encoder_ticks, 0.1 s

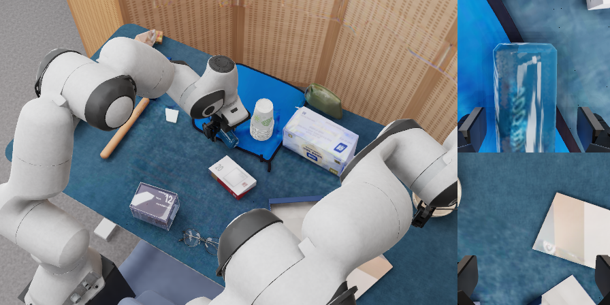R joints -7 0 -16 -119 -1 120 25, 505 -463 288, 0 -2 -100, -100 3 0, 85. L joints 1 33 -12 -116 11 148 51, 584 134 26, -1 -1 -100, -92 40 0, 66. Camera -118 -309 1319, 43 26 -86, 52 -86 0
1969,2051,1868,692,2036,3408,2332,85,2054,2421,1913,726,2169,3728,2624,66

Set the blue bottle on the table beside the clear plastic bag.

1969,2051,1868,692,2036,3408,2332,85,2050,2428,1916,734,2172,3729,2620,66
